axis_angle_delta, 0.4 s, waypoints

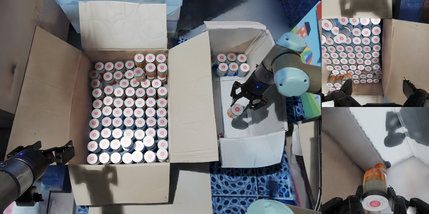R 550 -246 243, -38 23 -90, -55 -84 2, 45. L 372 367 441, 48 -1 -88, -1 100 -1, 88. Camera 309 57 1073, 27 1 -96, 2 -100 -1

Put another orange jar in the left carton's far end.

right position: 0.4 6.3 16.7; rotation: -0.31 -0.50 -0.81 7.3; gripper: 0.5
